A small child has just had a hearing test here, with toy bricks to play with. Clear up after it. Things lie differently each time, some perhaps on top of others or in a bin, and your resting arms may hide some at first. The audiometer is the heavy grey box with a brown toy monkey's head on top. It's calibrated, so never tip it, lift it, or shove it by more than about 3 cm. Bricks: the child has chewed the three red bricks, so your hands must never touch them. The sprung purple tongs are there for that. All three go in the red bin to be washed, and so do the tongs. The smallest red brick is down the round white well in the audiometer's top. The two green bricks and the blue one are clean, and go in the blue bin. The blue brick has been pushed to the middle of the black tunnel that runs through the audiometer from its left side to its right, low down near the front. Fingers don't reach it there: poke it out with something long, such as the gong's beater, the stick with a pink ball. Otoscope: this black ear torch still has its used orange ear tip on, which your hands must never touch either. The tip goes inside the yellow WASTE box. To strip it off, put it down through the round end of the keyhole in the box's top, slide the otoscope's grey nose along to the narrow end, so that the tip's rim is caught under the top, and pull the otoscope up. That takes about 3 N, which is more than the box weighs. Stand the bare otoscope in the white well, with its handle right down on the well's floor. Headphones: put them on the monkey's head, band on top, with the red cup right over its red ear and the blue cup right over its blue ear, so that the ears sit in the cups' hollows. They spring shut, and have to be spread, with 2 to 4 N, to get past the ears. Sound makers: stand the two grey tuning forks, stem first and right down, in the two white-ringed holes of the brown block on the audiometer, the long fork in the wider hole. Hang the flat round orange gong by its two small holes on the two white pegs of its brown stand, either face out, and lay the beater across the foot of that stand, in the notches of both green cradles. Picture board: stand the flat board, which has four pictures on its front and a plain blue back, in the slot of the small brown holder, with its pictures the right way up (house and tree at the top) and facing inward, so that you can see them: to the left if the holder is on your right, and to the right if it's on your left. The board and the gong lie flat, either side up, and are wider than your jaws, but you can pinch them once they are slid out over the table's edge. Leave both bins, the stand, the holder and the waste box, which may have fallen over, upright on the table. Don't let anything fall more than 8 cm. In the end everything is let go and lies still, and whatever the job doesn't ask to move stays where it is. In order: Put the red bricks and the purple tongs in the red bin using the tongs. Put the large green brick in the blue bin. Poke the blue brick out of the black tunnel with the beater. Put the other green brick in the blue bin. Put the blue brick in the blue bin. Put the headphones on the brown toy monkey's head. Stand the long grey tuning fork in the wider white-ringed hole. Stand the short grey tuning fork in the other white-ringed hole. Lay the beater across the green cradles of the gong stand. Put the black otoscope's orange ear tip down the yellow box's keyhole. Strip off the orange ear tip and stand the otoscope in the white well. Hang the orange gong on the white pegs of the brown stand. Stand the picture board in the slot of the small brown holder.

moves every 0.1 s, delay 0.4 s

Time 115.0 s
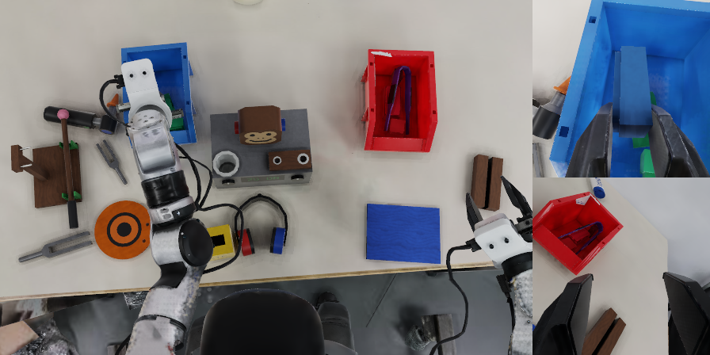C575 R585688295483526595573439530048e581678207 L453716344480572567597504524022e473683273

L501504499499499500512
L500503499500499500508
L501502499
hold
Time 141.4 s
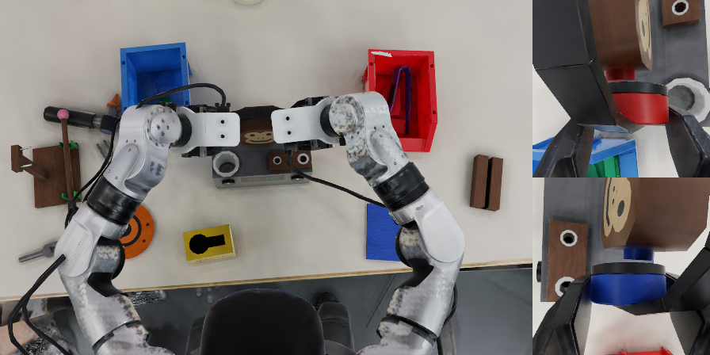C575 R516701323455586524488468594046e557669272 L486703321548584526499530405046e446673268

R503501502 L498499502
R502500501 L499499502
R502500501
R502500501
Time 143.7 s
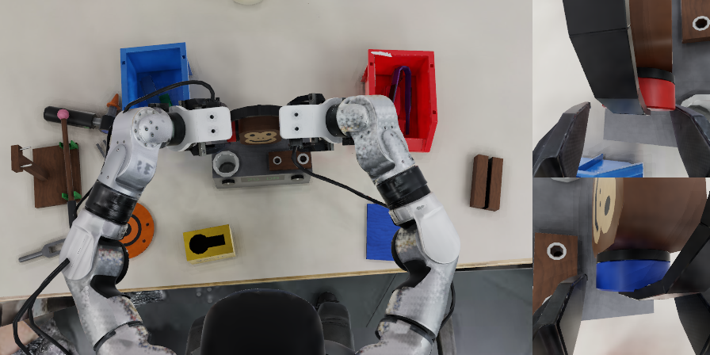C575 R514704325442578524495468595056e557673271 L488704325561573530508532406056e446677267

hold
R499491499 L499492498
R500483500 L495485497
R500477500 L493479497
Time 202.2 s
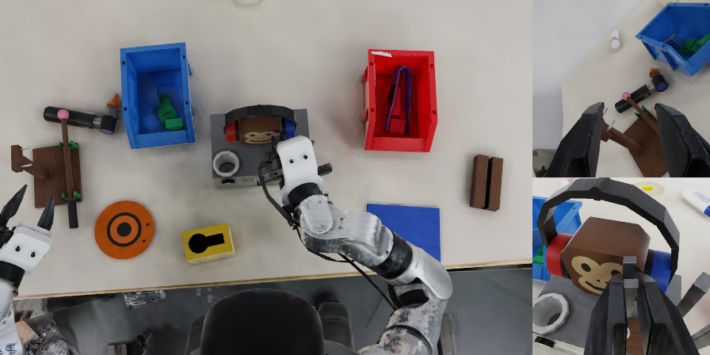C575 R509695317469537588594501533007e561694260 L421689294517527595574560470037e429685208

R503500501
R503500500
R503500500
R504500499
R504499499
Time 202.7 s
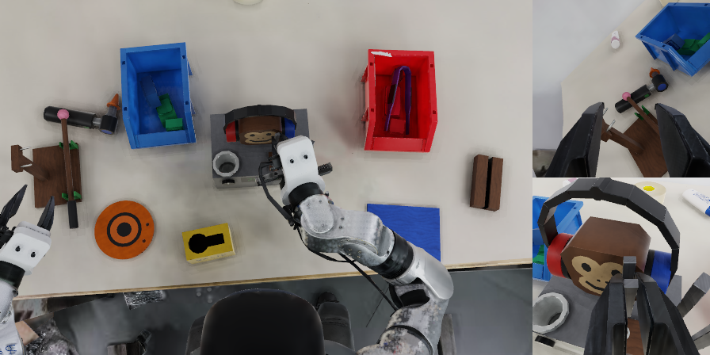C575 R509695317468536588594502533007e561693260 L421689294517527595574560470037e429685208

R504499499
R504500499
R505500499
R504500499
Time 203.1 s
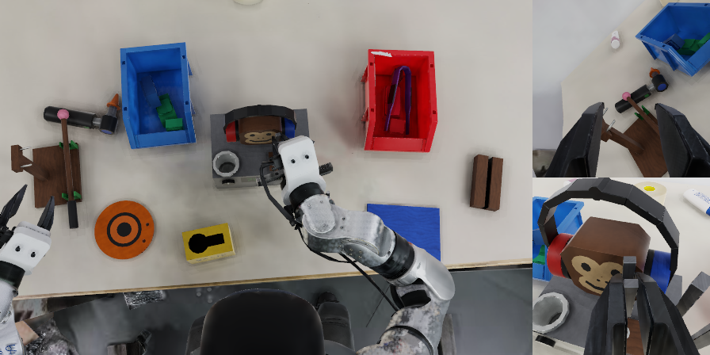C575 R509695317468536587594502534007e561693259 L421689294517527595574560470037e429685208

R504500499
R504500499
R504500499
R504500499
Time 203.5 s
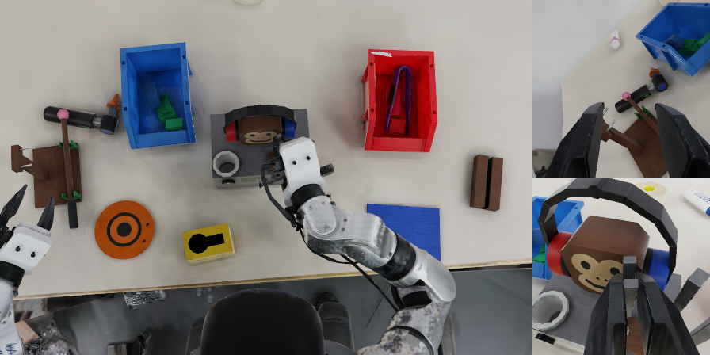C575 R509695316467536587594502534007e562693259 L421689294517527595574560470037e429685208

R503500499
R502500499
hold
R501500499
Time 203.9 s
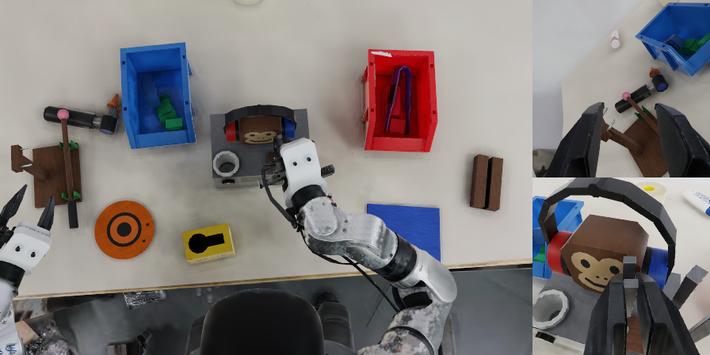C575 R510695316467536587594502534007e562693259 L421689294517527595574560470037e429685208

R500500499
R499500499
R498500499
R497500499
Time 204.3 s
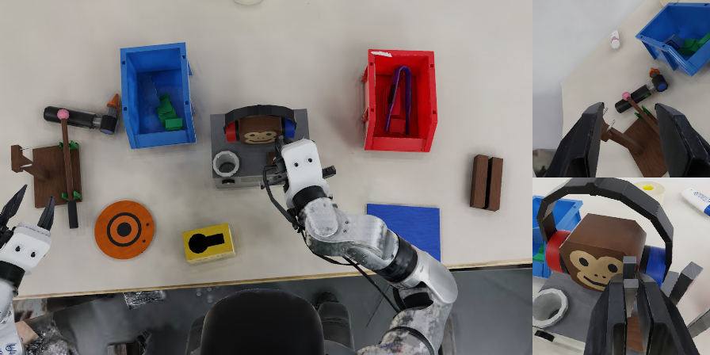C575 R510695316468536588594502534007e562694258 L421689294517527595574560470037e429685208

R496500499
R496501499
R495501499
R495500499
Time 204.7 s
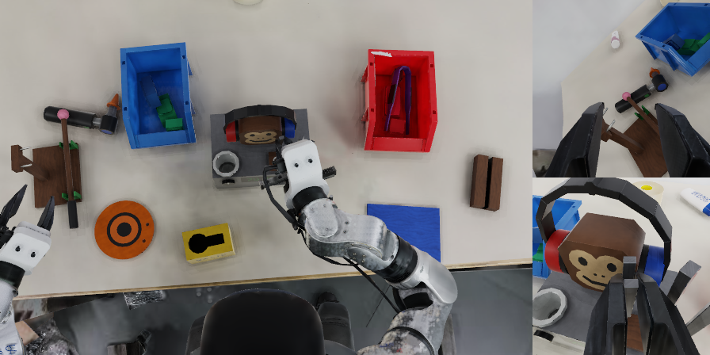C575 R510695316469536588594502533007e562694258 L421689294517527595574560470037e429685208

R494500499
R493501499
R493501500
R493501500
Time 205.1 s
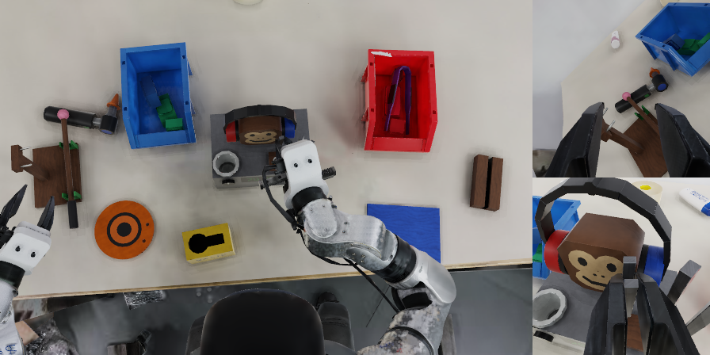C575 R510695316470536588595502532007e562694259 L421689294517527595574560470037e429685208

R493501500
R493500500
R493500500
R493500500
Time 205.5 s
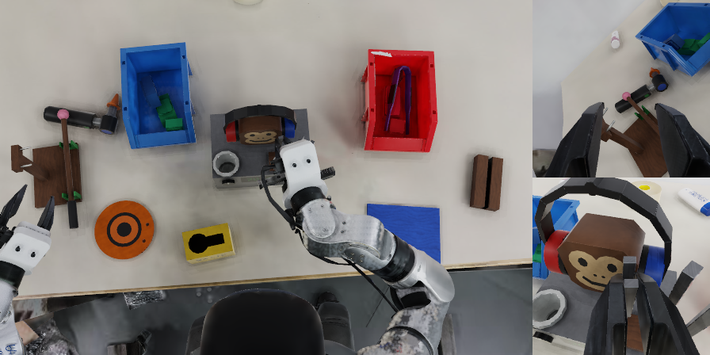C575 R510695316470536588595501532007e561694259 L421689294517527595574560470037e429685208

R493500500
R493500500
R494500500
R494500500
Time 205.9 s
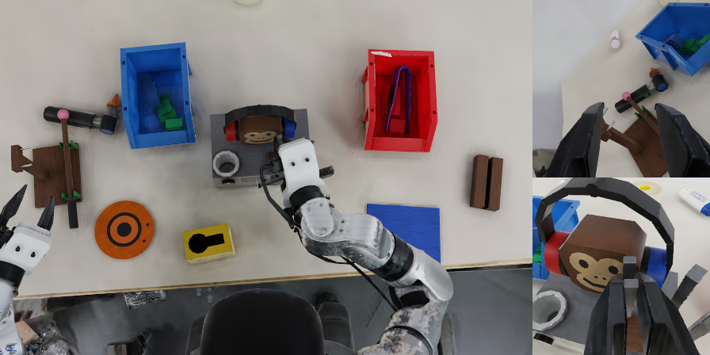C575 R510695316470537588595501532007e561694259 L421689294517527595574560470037e429685208

R494500501
R494500501
R495500501
R500500500500500500494
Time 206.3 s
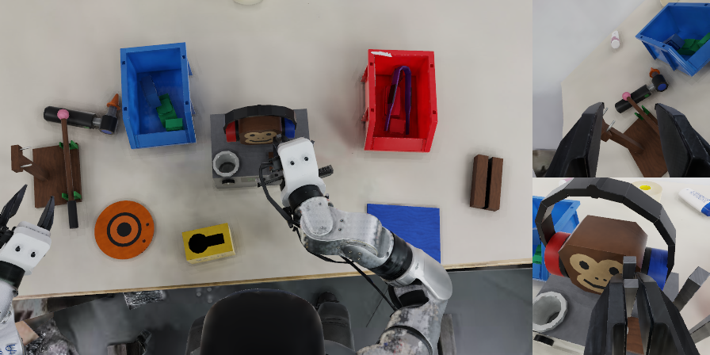C575 R509695316470537588595501531007e561694259 L421689294517527595574560470037e429685208

hold
hold
hold
hold
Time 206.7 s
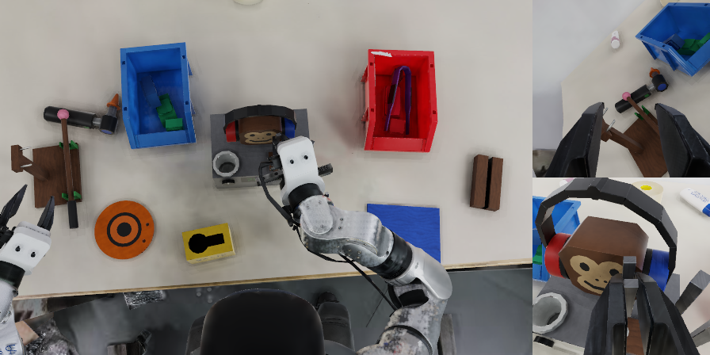C575 R509695317470537588595501532007e561694260 L421689294517527595574560470037e429685208

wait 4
R499501500
hold
hold
hold
R500504499499499499494
R500504499
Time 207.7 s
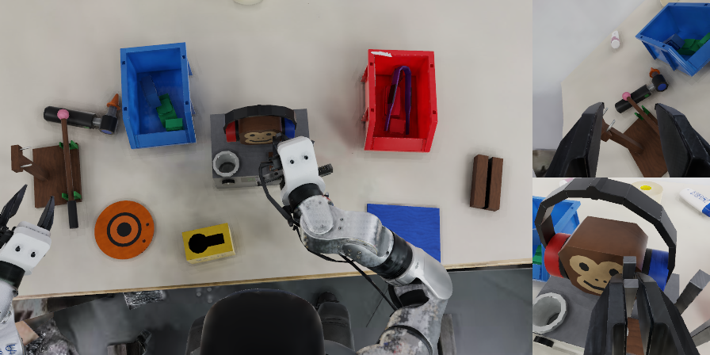C575 R509695317470537588595501532007e561694260 L421689294517527595574560470037e429685208

R500505498498500498494
R500505498
R501505499
R500505499
R500506499
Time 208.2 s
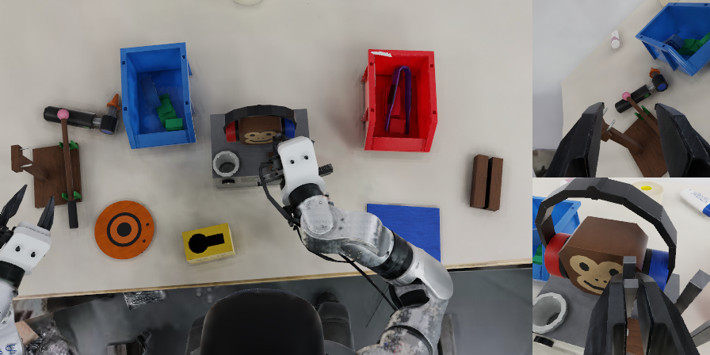C575 R509695317470537588595501532007e561693260 L421689294517527595574560470037e429685208

R500506499
R500506499
R500507499
R500507499
R500507498
R501506497497499498494
R501506497496499498494
R501507497496499498494
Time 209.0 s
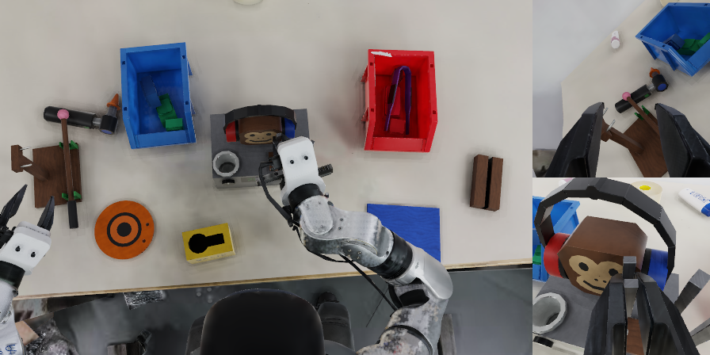C575 R509695317470537588595501531007e561693260 L421689294517527595574560470037e429685208

R500507498497499498494
R500508498499499499494
R500508499
R500507499
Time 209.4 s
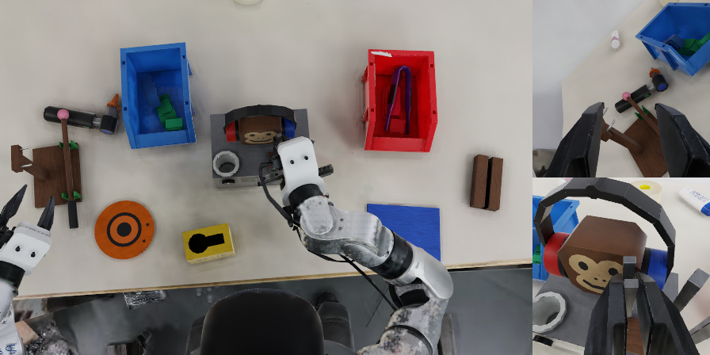C575 R509695317471537588595501531007e561693260 L421689294517527595574560470037e429685208

R501507497497500498494
R502507496496500497494
R502507497496500497494
R501507497497499497494
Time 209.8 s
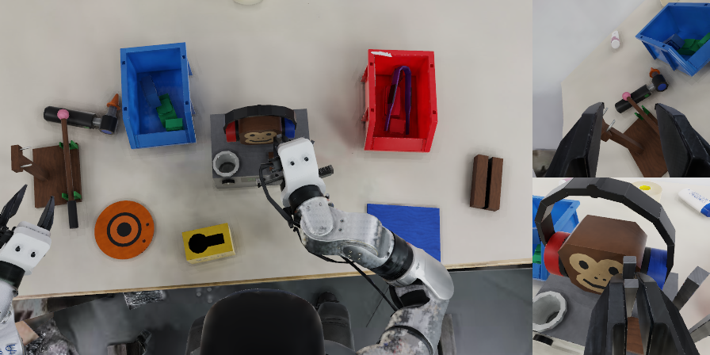C575 R509695316470537588595501532007e561693260 L421689294517527595574560470037e429685208

R501508498497499498494
R501508498497499498494
R501508498497499498494
R500500500500500500494
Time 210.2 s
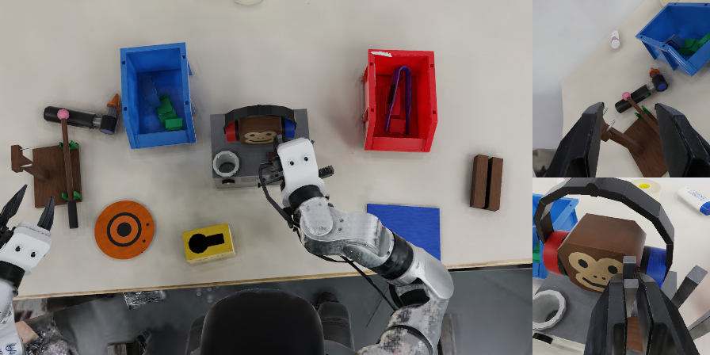C575 R510695316471538588595500531007e561693260 L421689294517527595574560470037e429685208

hold
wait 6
R500499499
R499497499
R498498498
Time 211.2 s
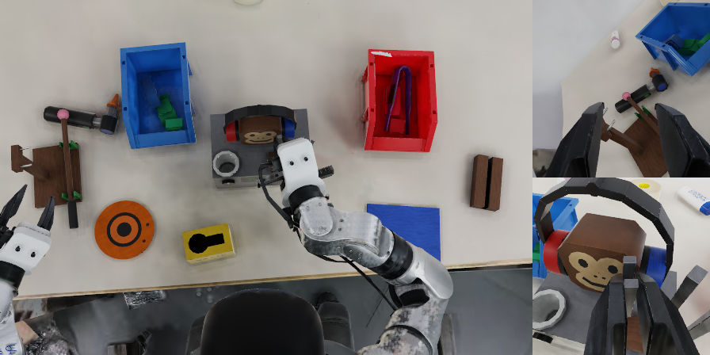C575 R510695316471538588595500531007e561693260 L421689294517527595574560470037e429685208

R497498497
R497498498
R497498498
R497498499
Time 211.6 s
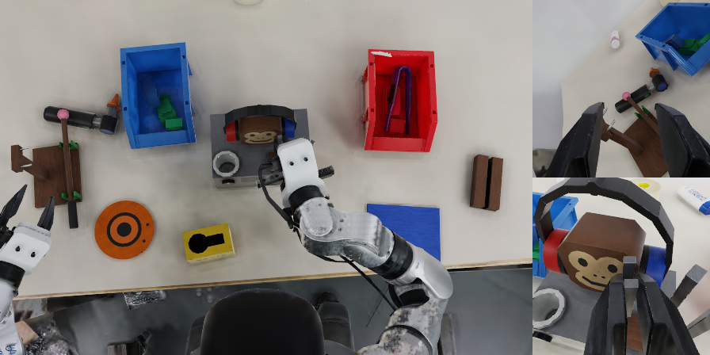C575 R510695316472538588595499531007e561693260 L421689294517527595574560470037e429685208

R497498499
R497498499
R497498499
R497498499
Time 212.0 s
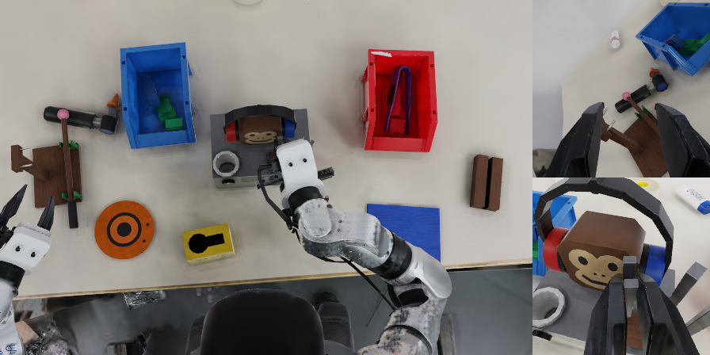C575 R510695316472539588595499530007e560693260 L421689294517527595574560470037e429685208

R497499499
R498499500
R498499500
R498499500
hold
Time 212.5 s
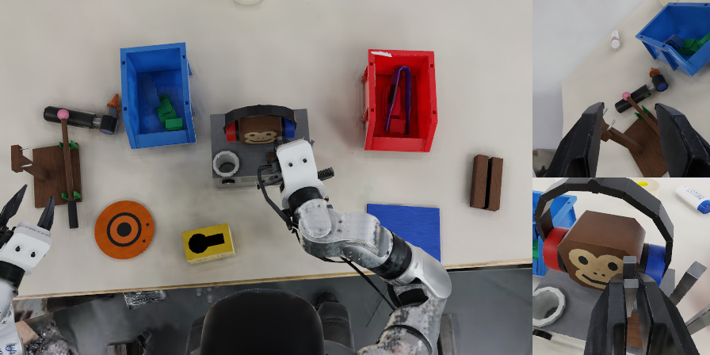C575 R510695315473539588595499530007e560693260 L421689294517527595574560470037e429685208

hold
hold
hold
R500497501
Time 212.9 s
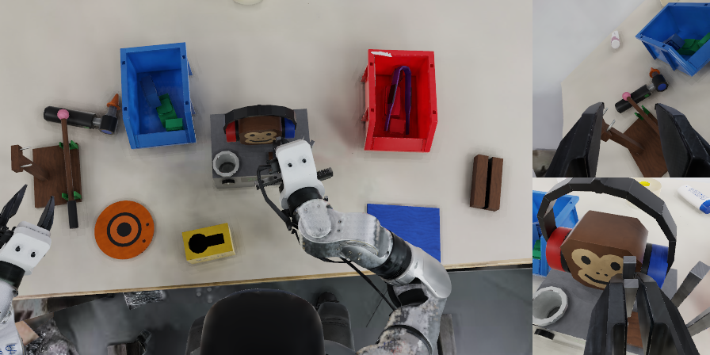C575 R509695315472539588595499531007e560693260 L421689294517527595574560470037e429685208

R499496501
R500496501
R502497501
R503498502
R502498502
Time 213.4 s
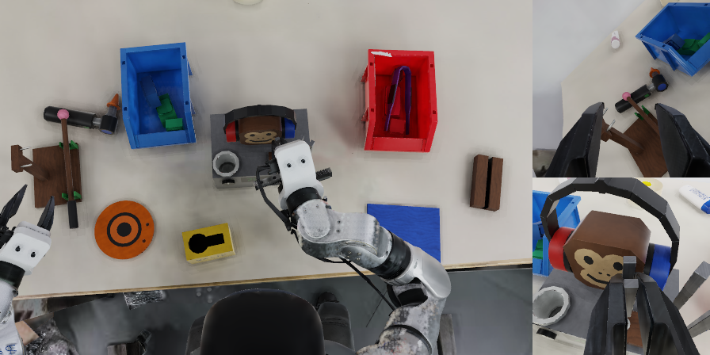C575 R509695315471539588595500532007e560693260 L421689294517527595574560470037e429685208

R503497502
R503498502
R502498502
R502498502
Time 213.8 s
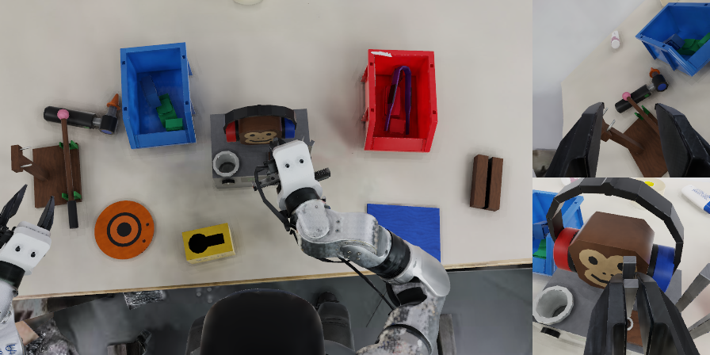C575 R508694315471539587595500532007e560693261 L421689294517527595574560470037e429685208

R502498501
R501499501
R501499501
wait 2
R501501500
R502502501
R501503501
R501504501
R501504500
R500504500
R499506499
R499509499
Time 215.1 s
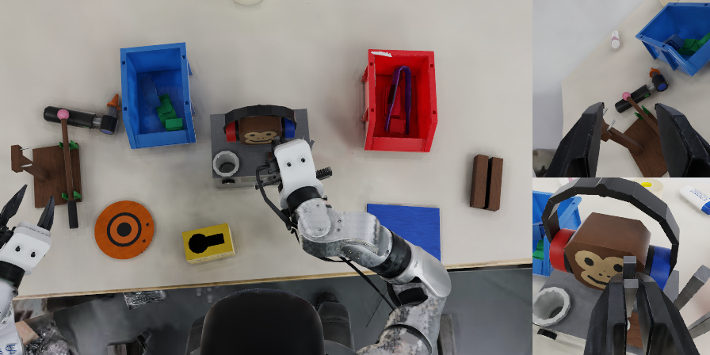C575 R509695315471539588595499532007e560693260 L421689294517527595574560470037e429685208

R499512499
R498514498
R500500500500500500494
R500500500500500500494
